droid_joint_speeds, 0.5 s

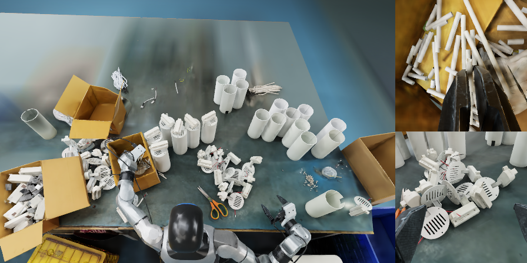R joints 29 -53 -76 -2 43 40 84, 167 -357 181, 84 46 -29, 46 -88 -6, 82. L joints -97 64 -100 46 -50 37 -48, 403 315 58, 44 2 -90, -57 -77 -29, 5. Camera -82 -12 1123, 54 -1 -84, 2 -100 3

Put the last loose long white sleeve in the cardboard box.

[0.00, 0.00, 0.00, 0.00, 0.00, 0.00, 0.00, 0.00, 0.00, 0.01, 0.01, -0.01, 0.00, 0.00, 0.00, 1.00]
